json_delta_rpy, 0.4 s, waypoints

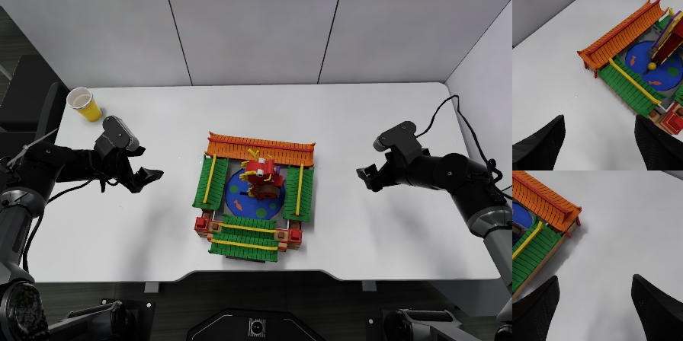R 320 -249 199, 48 29 -83, 50 -86 -1, 69. L 321 247 204, 41 -49 -77, -77 -64 0, 69. Camera 2 -5 852, 42 2 -91, 1 -100 -2

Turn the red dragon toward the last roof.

{"done": true}
